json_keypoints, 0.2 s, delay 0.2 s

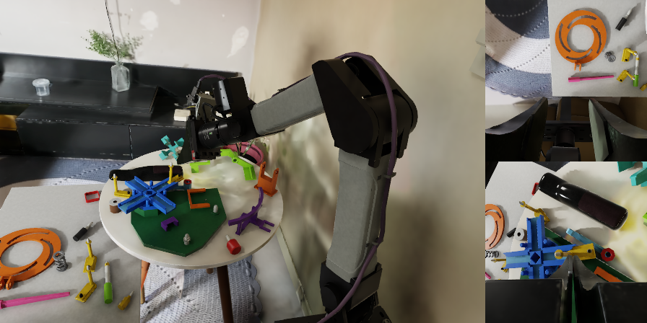R 408 -70 112, 57 63 -53, 52 -77 -36, 1. L 269 300 237, 42 0 -91, -1 -100 0, 47. Camera -269 -20 560, 80 -24 -55, -21 -97 11
{"right": {"points": [339.9, -145.7, 176.1, 402.7, -62.1, 116.2, 413.6, -78.4, 108.7]}, "left": {"points": [218.8, 300.2, 346.4, 268.4, 266.8, 237.1, 269.0, 333.7, 237.4]}}

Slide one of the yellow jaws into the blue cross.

{"right": {"points": [349.9, -143.5, 144.5, 413.6, -55.1, 93.1, 426.1, -71.4, 85.2]}, "left": {"points": [218.7, 300.0, 346.3, 268.2, 266.3, 236.9, 268.7, 334.2, 237.3]}}
